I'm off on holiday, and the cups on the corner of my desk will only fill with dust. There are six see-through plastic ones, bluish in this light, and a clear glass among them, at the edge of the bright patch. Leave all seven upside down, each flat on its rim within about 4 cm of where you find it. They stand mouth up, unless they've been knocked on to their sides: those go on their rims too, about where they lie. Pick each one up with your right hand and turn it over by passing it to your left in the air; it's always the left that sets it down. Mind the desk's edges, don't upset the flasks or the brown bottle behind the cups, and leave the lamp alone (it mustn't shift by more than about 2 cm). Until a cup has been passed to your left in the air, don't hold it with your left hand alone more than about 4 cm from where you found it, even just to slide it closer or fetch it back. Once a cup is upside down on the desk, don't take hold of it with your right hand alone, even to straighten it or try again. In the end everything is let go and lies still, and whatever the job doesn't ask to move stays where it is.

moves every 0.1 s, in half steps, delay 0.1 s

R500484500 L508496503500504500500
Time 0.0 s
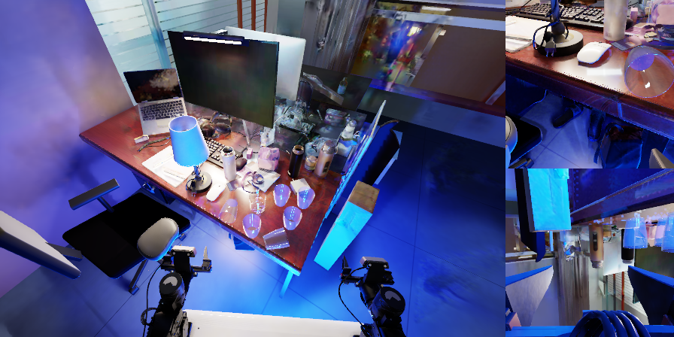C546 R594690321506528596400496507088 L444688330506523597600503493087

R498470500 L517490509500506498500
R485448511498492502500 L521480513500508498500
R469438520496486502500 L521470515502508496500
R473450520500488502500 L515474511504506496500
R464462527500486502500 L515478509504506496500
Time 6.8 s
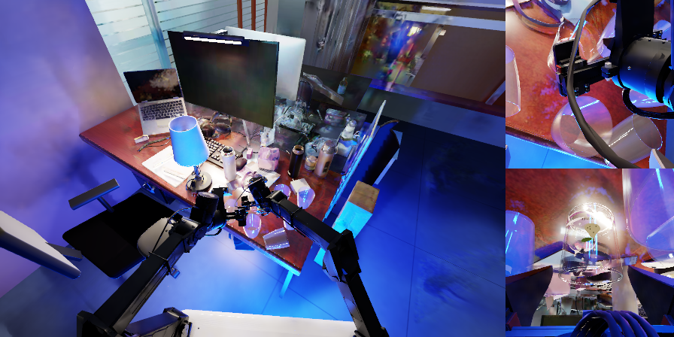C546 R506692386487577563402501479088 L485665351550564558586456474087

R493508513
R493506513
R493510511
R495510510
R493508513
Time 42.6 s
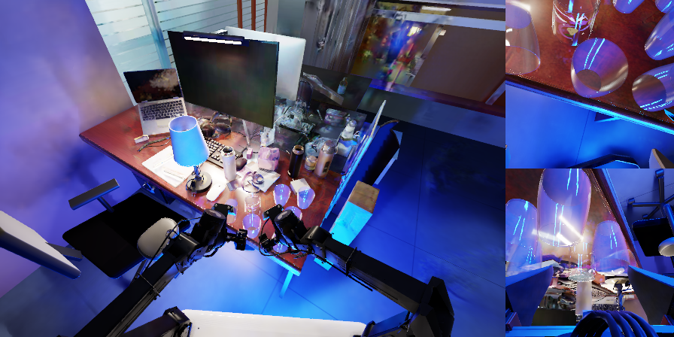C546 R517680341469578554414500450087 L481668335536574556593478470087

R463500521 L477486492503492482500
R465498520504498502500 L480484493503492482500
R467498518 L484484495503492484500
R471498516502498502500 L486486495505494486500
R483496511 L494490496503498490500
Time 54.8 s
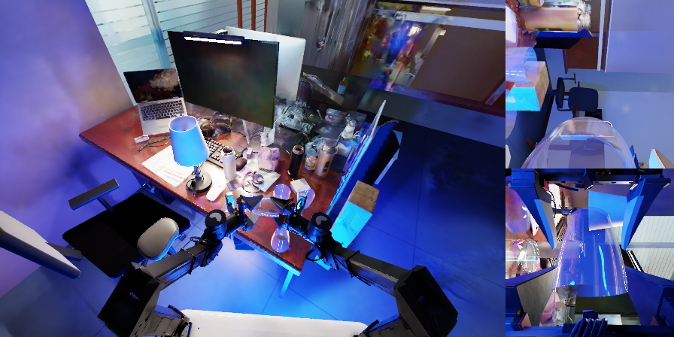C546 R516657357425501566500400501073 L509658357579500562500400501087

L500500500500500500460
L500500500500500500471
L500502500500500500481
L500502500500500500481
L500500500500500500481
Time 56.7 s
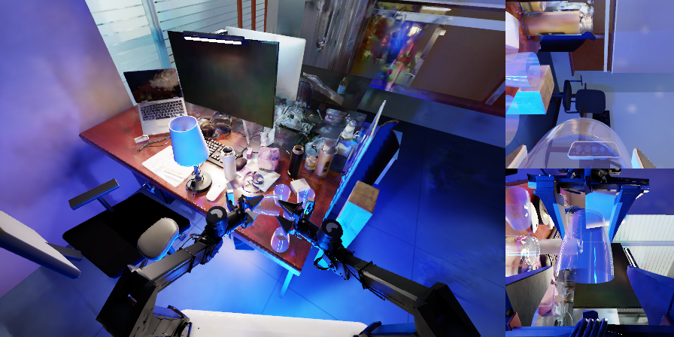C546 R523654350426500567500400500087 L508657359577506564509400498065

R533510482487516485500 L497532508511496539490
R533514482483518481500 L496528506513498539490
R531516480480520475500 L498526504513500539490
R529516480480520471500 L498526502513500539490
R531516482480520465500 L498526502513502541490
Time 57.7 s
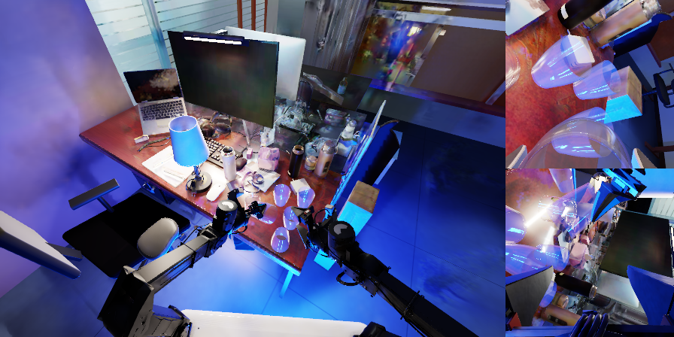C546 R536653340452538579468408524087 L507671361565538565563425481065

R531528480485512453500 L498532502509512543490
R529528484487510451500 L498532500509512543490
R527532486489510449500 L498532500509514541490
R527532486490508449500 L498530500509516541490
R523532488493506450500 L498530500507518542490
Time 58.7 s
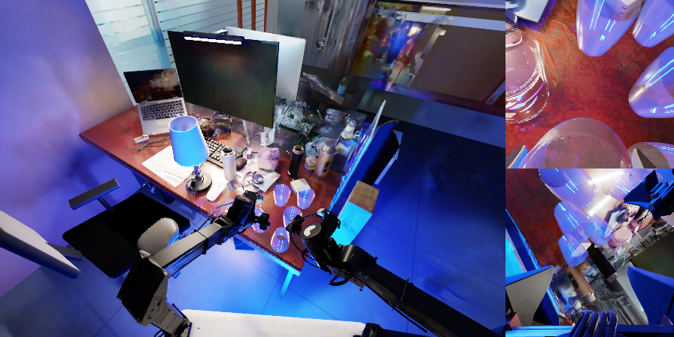C546 R542661335492564577425445537087 L506684361546568557586480454065

R512520497499502480500 L496530498502520534490
R512520497499502484500 L496530498502518530490
R512522499499502488500 L498530500501512518490
R510520499499502490500 L498526500501504508490
R508514501499502492500 L500516500
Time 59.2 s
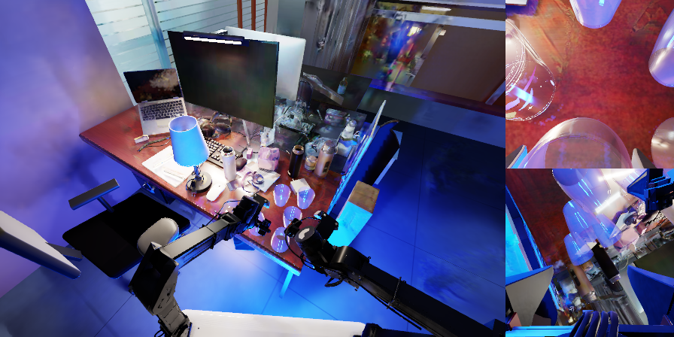C546 R543665335497564576421451538087 L506692361538576552581499442065

R508512501499502492500 L500514500
R508514501499502492500 L500514502
R508514499499502492500 L498514502
R508512499499502492500 L498512500
R508514499499502492500 L500512500
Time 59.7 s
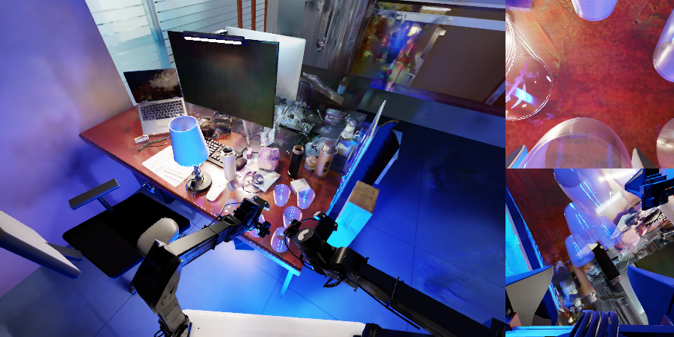C546 R543666335497564576421452538087 L506695361538576552581499442065

R508514501499502492500 L500514500
R508514501499502492500 L500514500
R508510499500502494500 L498508500
R508508499500502494500 L498504500
R508506499500502494500 L498506498
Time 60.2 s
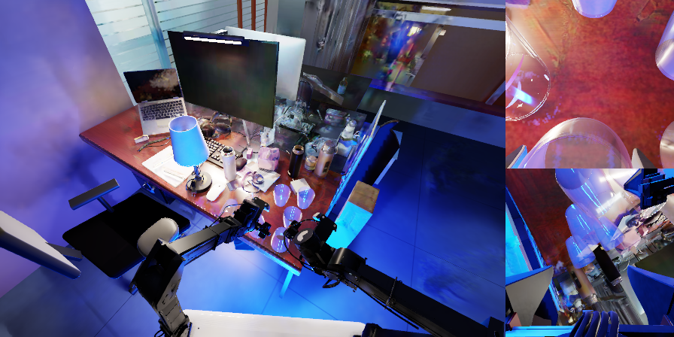C546 R543667335497564576421452538087 L506697361538576553581499442065

R508506499500502494500 L500504498
R508506499499502492500 L498504498
R508506499500502494500 L498506498
R506506500 L498504498
R504504500 L498504498
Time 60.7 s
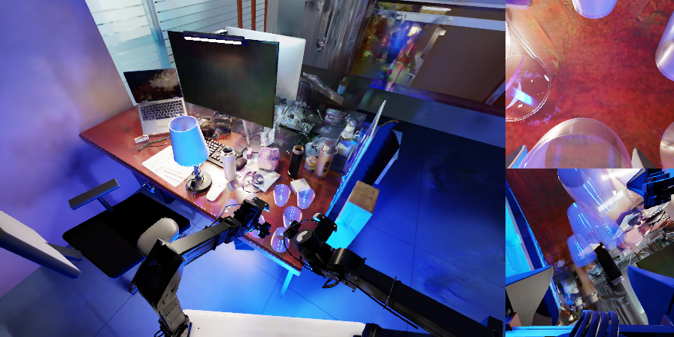C546 R543668335499564577420453538087 L506696361538576553581499442065

L498504498
L500504498
L500504498
L498504498
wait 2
L500502498498500502524
L500502498498500502524
L496488498500500500518
L496466500
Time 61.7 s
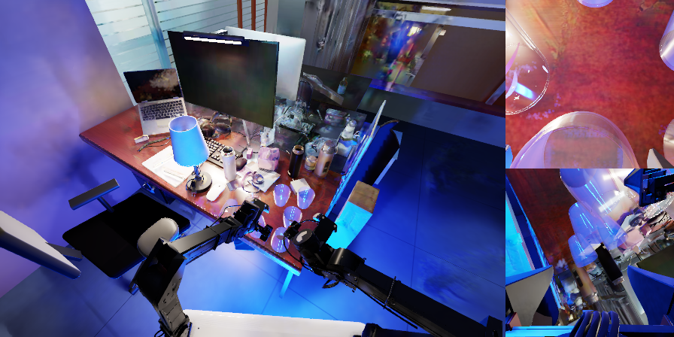C546 R544668335499564576420454538087 L506698360537578551581500442086

L478450494504498498500
L459442491504494498500
L443444488502490498500
L437454482500488498500
L453470487500490498500
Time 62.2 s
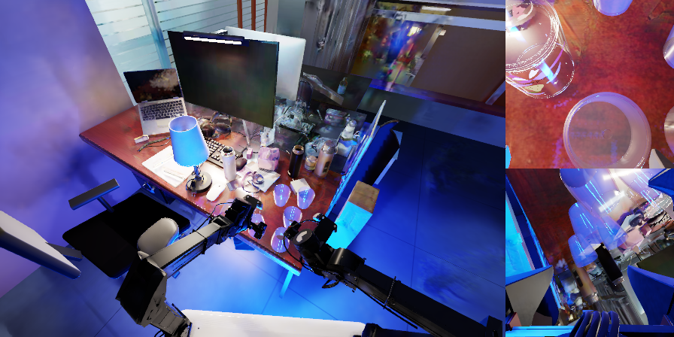C546 R544668335499564576420454538087 L497689358535577554584500446087

R490496503 L455472487500490496500
R478490507500498500500 L445470486500486494500
R482488507 L457472491500490494500
R463492515500496502500 L459474491499490492500
R441496522500494502500 L453476485499488492500
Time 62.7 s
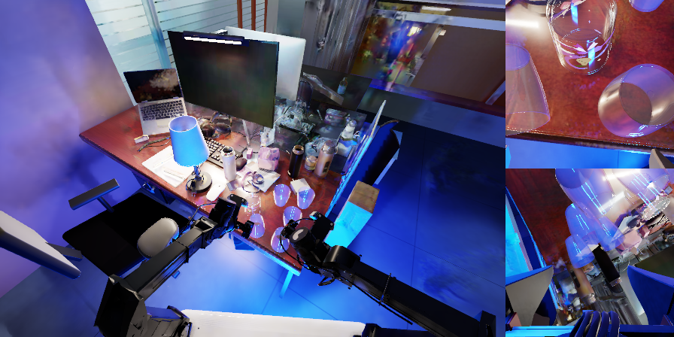C546 R541668336499565576419455538087 L485683355531577556589497455087

R445498520500494502500 L459476489501488492500
R443496520502494504500 L463476490501488492500
R432496525502494506500 L459478489499486490500
R436498524502494506500 L459478491499486490500
R437500524502496504500 L461478491499486490500
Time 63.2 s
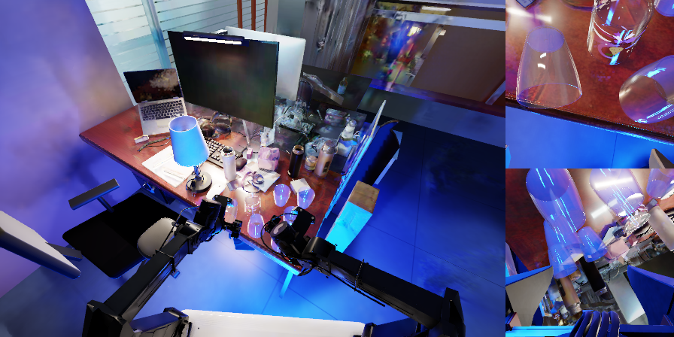C546 R527669341496565576417456534087 L474679352528575559594492465087

R432500527502494504500 L455478489499484490500
R443500520502496504500 L465480490501486492500
R443500520502496504500 L463482490501486490500
R434500525502496506500 L457480489501482488500
R447502520 L467482492501486490500
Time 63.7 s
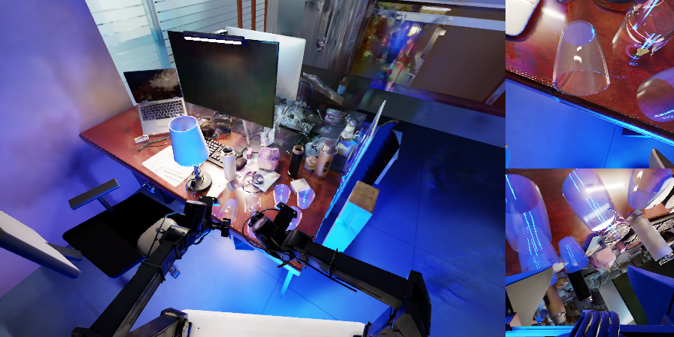C546 R512671347493565576416456531087 L462675349524574563597485480087

R449502519500498504500 L469482492501486490500
R437502524500496504500 L459482489501482488500
R429508523 L451476487503478488500
R431514521500496502500 L455478489503480488500
R437512520 L457480489503480488500
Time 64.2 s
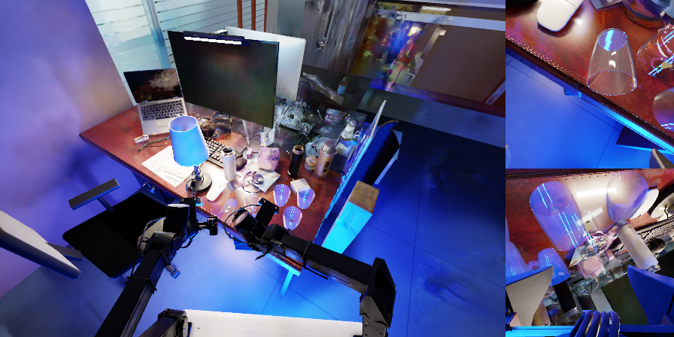C546 R499674352491565576415455529087 L453672347520572567598479494087

R441510520500496504500 L459482489503480486500
R445512520 L461480491503480486500
R447512518 L463482492503482488500
R451516513 L467482492503482488500
R453516511500496502500 L469480492505482488500
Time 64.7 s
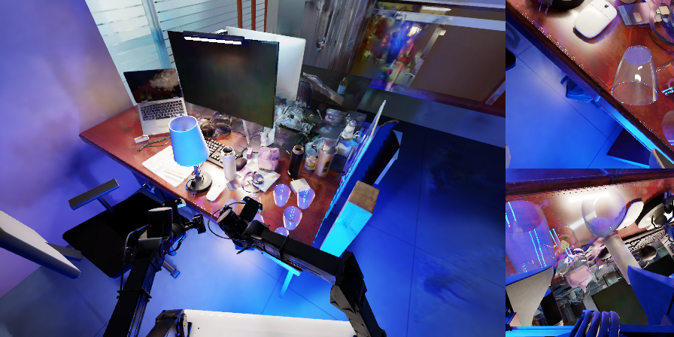C546 R486679358489565576415455527087 L442669344514570570595470511087

R459516513 L472482494505484488500
R461514513 L472484494505484488500
R467516510 L476486496505486488500
R470518506 L478486496507486487500
R476520504 L480486495507488487500
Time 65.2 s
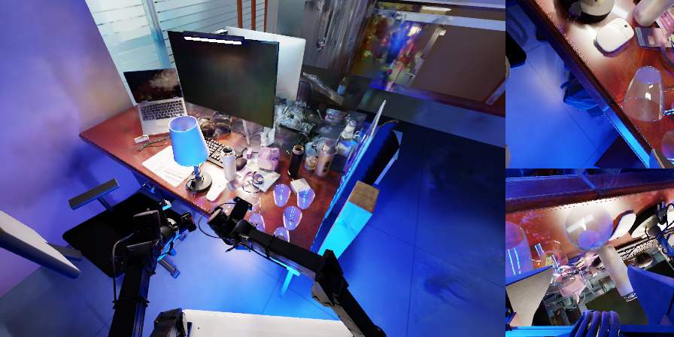C546 R478684361489564576415455526087 L435667342509567573589461524087

R482518503 L482484499507488489500
R488508503 L490486503506494494500
R488502503 L492486503506496496500
R488502503502500506500 L490486501506496496500
R490502503 L492486501506496496500
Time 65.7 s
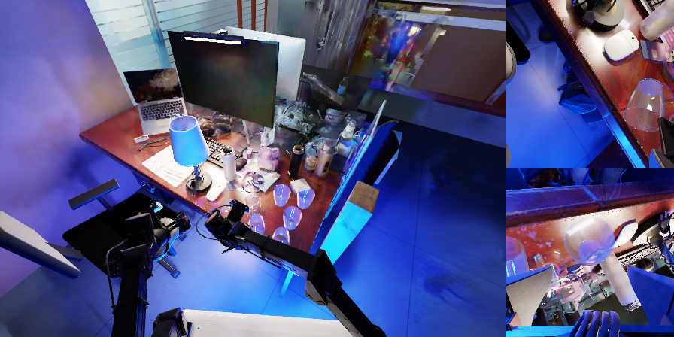C546 R475689361489565575414456526087 L431666341507566575584456531087

R492506501 L492486501506496496500
R494510500 L492486501506496496500
R494506500 L494488502506496498500
R494502500 L496490502
R494502500 L494488502504498500500
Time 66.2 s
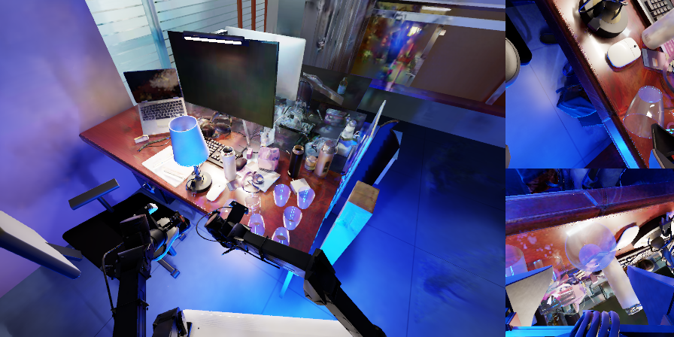C546 R475692362489565575414455526087 L429665340505565576581453534087

R494502500 L496488502
R496500500 L498488504
R496496500 L500488504
R496494500 L500488504
R496492500 L500488504
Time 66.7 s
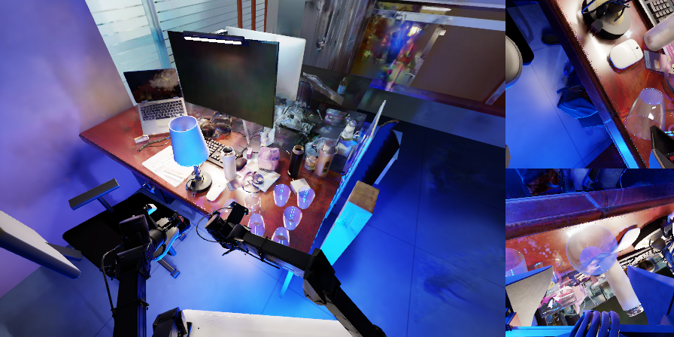C546 R475693362489565575414455526087 L428666340505565576581453535087

R494492500 L500488504
R496494500 L500490502
R496494498 L500494502
R496496498 L500496502
R498496498
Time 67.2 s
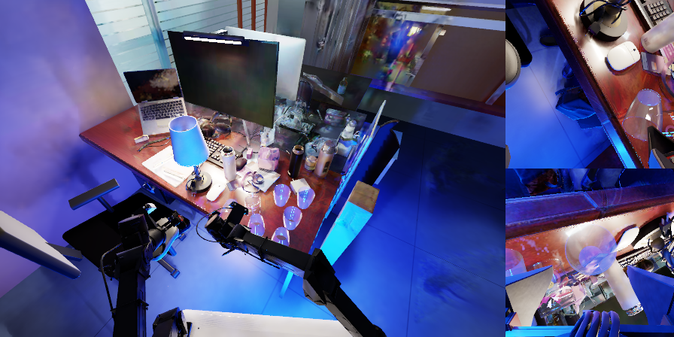C546 R474693362488564576415455525087 L428664340505564577581452534087

R498496500
hold
hold
hold
hold
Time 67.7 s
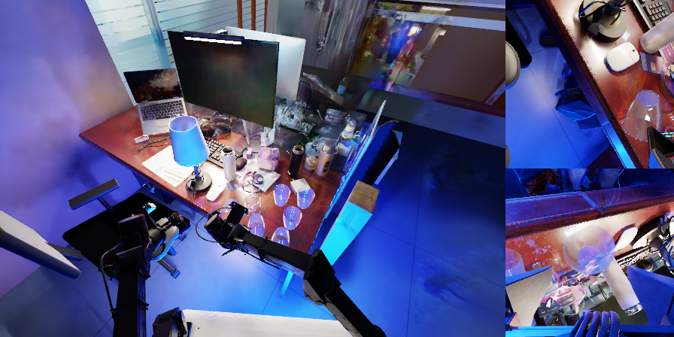C546 R474692362488564576415454525087 L428664340505563577581452534087

R499508508
R499514516
R498524526
R496534528
R496534528
R496530530
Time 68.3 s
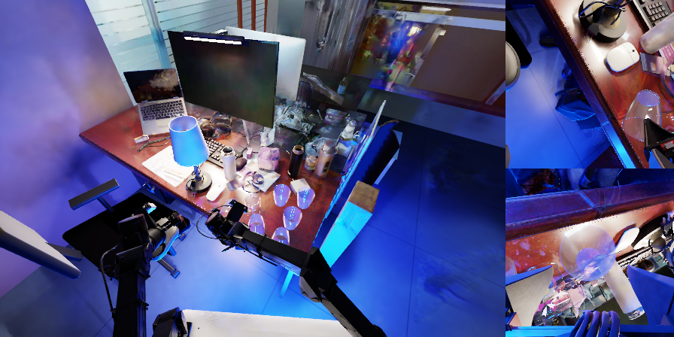C546 R473695366488564576415453526087 L428664340505563577581452534087

R494528526
R496526522
R499520514
R499516512
R497514512
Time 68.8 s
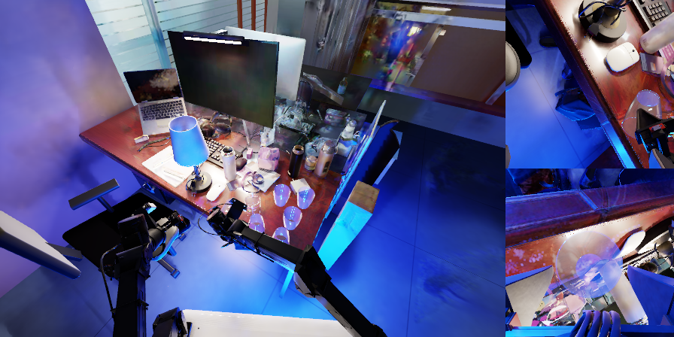C546 R473700371488564576415453526087 L428664340505563577581452534087

R499516512
R499518512
R497518512
R499516508
R500516506
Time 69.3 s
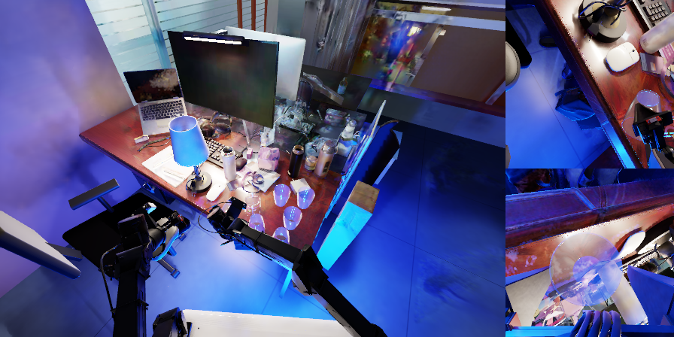C546 R472701374487564576416453526087 L428664340505563577581452534087

R501516508
R502514506
R504514502
R502510500
R502510500
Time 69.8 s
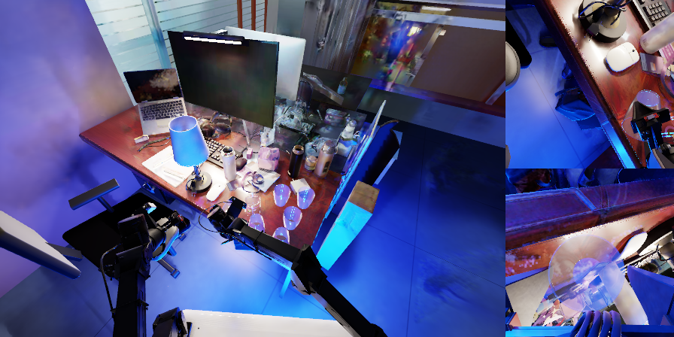C546 R472702375487564576416453526087 L428664340505563577581452534087

R502510500
R502510500
R502510500
R502508500
R500504500
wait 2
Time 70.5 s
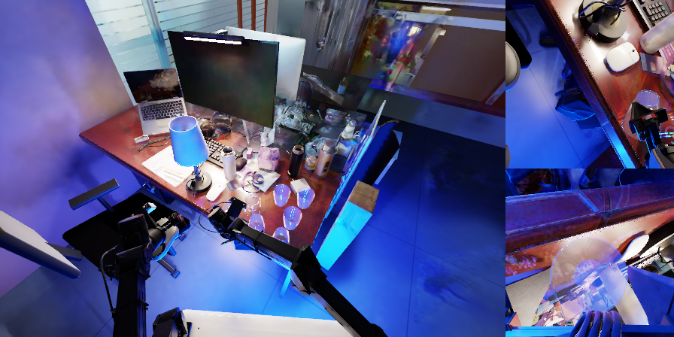C546 R472704375488564575415454526087 L428664340505563577581452534087

hold
hold
hold
hold
hold
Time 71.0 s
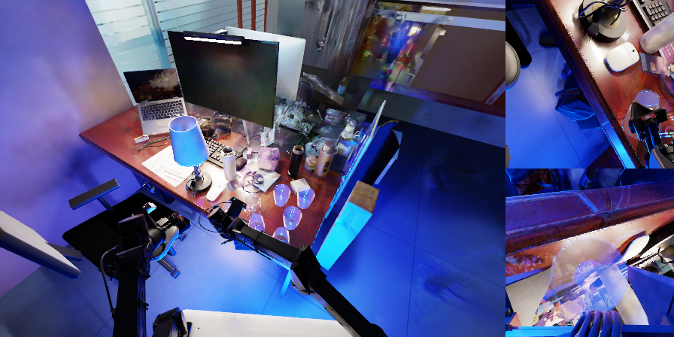C546 R472703375488564575415454526087 L428664340505563577581452534087

R500500500500498500463
R500500500500498500463
R500500500500500500475
R502500500500500500477
R502500500500500500477
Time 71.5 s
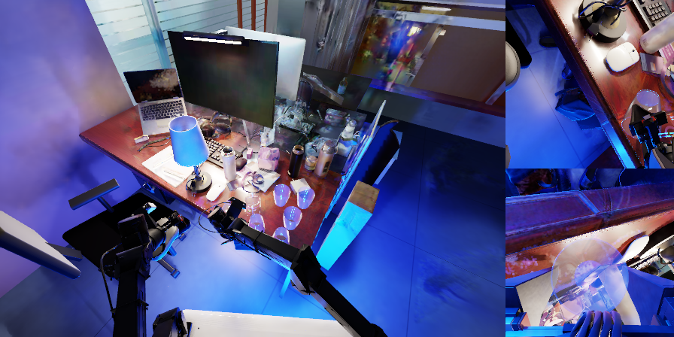C546 R472704375487564576415454525074 L428664340505563577581452534087

R502500500500500500477
R502486500 L504488502502500498500
R502472500 L508478501
R506448498498498500490 L531474508503508492500
R508424497 L549478515503516488500
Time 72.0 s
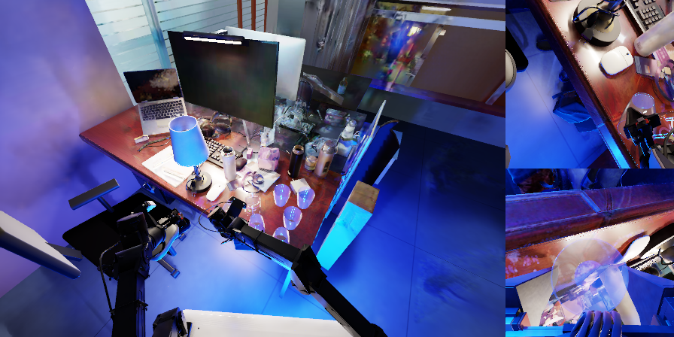C546 R472702374488566574414455525074 L429661341506561579581451532087

R516412495498488498490 L563486520507520481500
R522410495498480494490 L570490521508520477500
R530422492493470488490 L570492523508518473500
R535436488491464487490 L568496523508516471500
R539448485491460487490 L566498524510516467500
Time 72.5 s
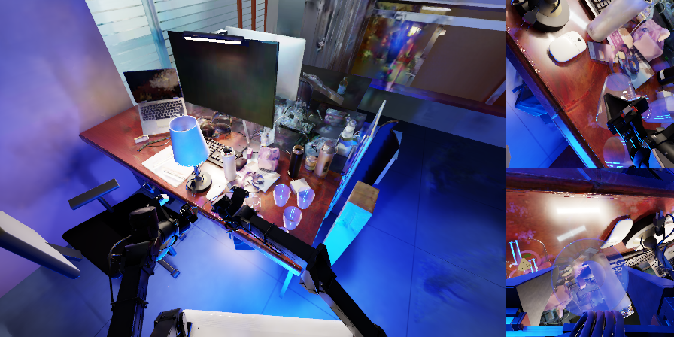C546 R478684372479571567409461513074 L446657347530553580576436514087

R537450483493458488490 L566498524510516463500
R535450484495456490490 L564496522508516463500
R533452482495456492490 L564496522505516462500
R535458484498456494490 L559496520504518464500
R535462484500456496490 L557496518504518464500
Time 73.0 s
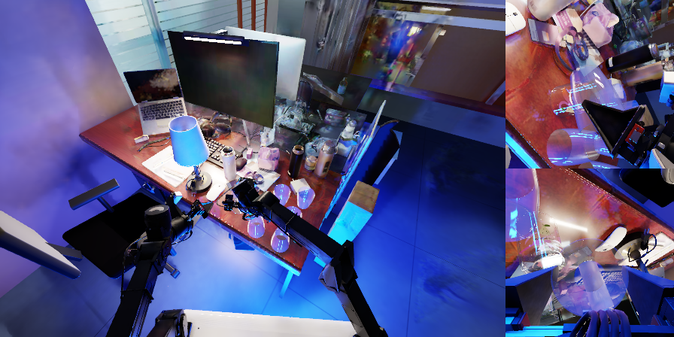C546 R487675369466577554406467488074 L460657351551539577558419502087

R533464484502456498490 L553496516502518464500
R529464484502456500490 L551496517500520464500
R527466484504456502490 L547496515500520466500
R527470484506456504490 L547496511498520468500
R523472484508456505490 L543496511496520470500
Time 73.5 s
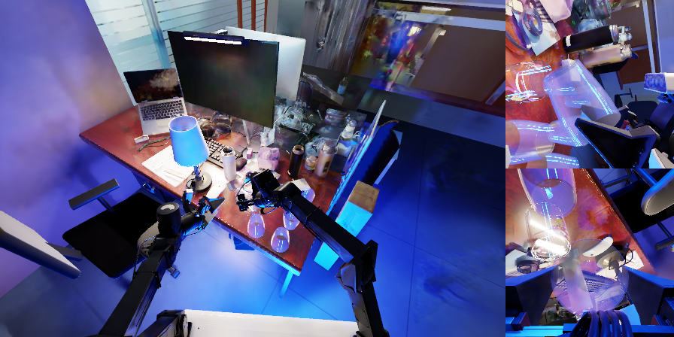C546 R496669366452578540414468459074 L472658356570523568535406495087

R521472485511456507490 L541496509496522470500
R519474485511456511490 L537498508494522472500
R517474485513458513490 L534498506494522474500
R513474487515458515490 L530498504493520478500
R509474491517460515490 L526496504493520480500
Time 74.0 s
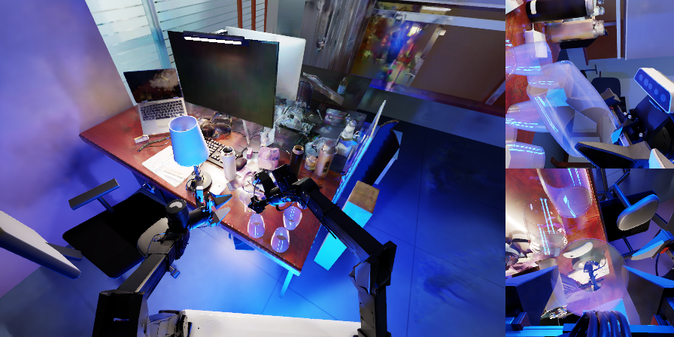C546 R504665363436573526435467432074 L481658358584508553512401496087

R500478494515470513490 L516496501495514486500
R499480492515472513490 L514494501497512490500
R499480492517470515490 L514496501497510492500
R499480492515472515490 L512500501495508492500
R502480496517472517490 L512498501496508494500
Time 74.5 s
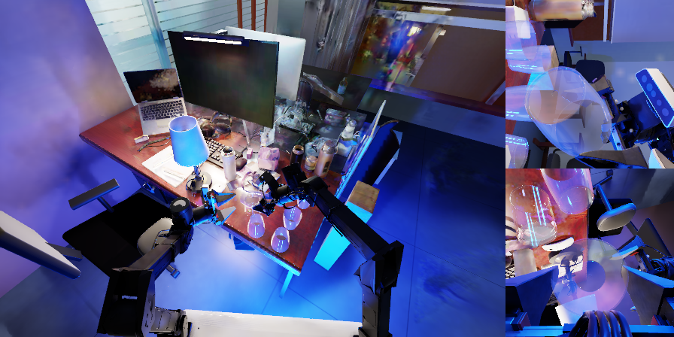C546 R505663361427566518452469418074 L485658359589503545504400499087

R502480494517470519490 L514498503498510494500
R499478492515474517490 L512500503498508494500
R499480492513482513490 L512500501498508496500
R497484492509488509490 L508498499
R494484494507492508490 L502498500
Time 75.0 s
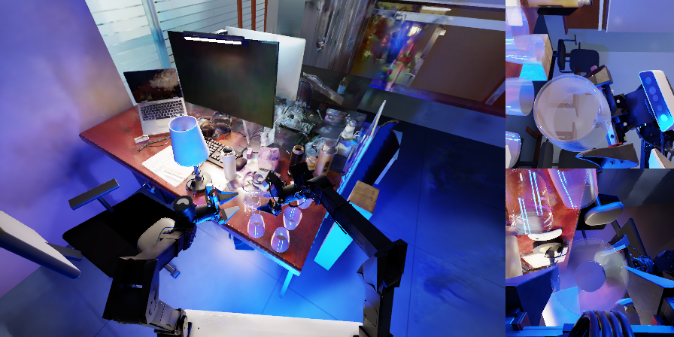C546 R508662360420559511467473409074 L487658360592500540500400500087

R494486496504496506490
R494486496502496506490
R494486496502496506490
R492486497502496506490
R494488498
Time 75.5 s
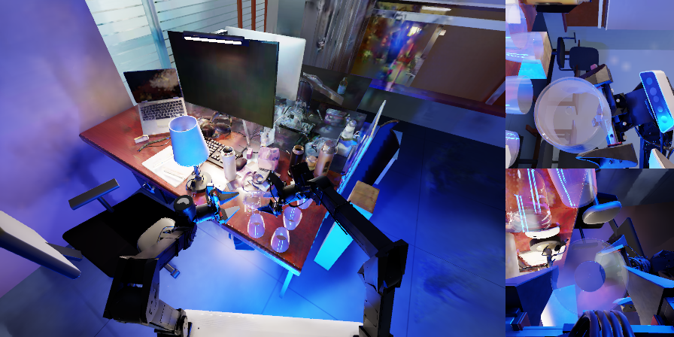C546 R508661360419558511469474409074 L488658360592500539500400500087

R496492500
R498494500
R498496500
hold
hold
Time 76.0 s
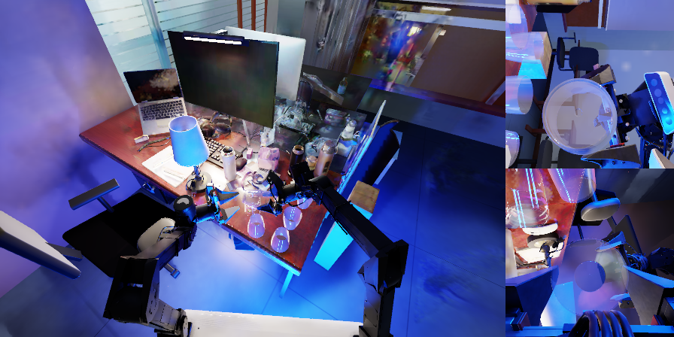C546 R507660360418556511470474408074 L488658360592500539500400500087

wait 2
L512502505
L523502510
L531502516500500498500
L533500518
L531498516
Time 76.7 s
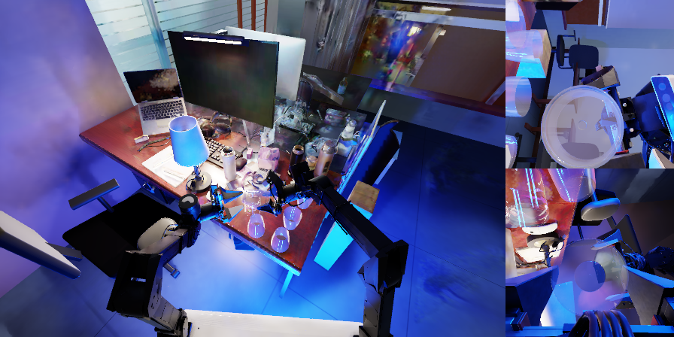C546 R507660360418556511471474408074 L492659361593500538500400501087

L527496514500498498500
L517496511
L515498509
L515498509
L515498509
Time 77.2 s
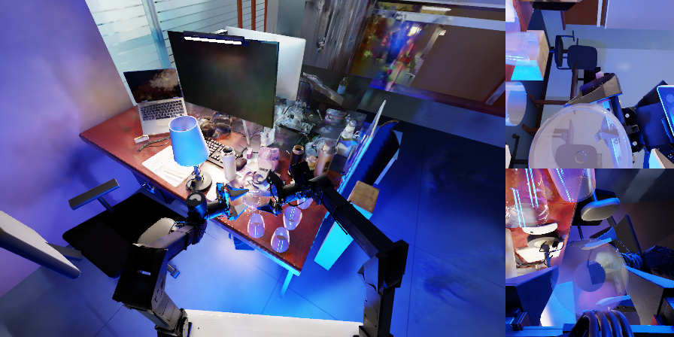C546 R507660360418556511471474408074 L497658364593499538499400501087

L515498507
L515498507
L509498507
L509498507
L510500505
